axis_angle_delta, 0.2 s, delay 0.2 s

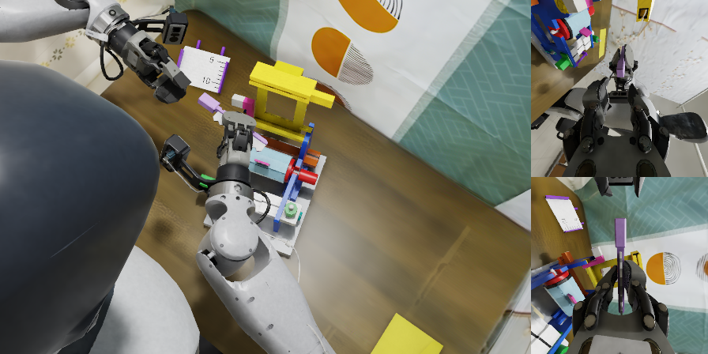R 428 69 262, 83 53 -17, 31 -19 93, 10. L 411 176 288, -9 -96 -25, 25 -26 93, 30. Camera 113 -203 1105, 28 19 -94, 55 -83 0

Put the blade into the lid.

right position: 0.0 0.0 0.0; gripper: 0.0
left position: 0.7 -0.8 -0.3; rotation: -0.55 0.38 0.74 5.6; gripper: 3.1
